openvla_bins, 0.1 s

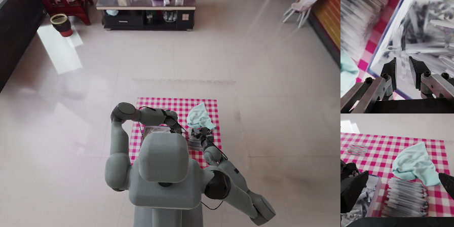R 210 107 1289, -8 -42 90, 100 -8 6, 100. L 61 166 1477, 19 43 88, -85 53 -8, 19. Camera 1446, -1 -49 -87

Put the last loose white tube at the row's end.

128 128 128 128 128 128 255 129 130 127 127 128 128 49
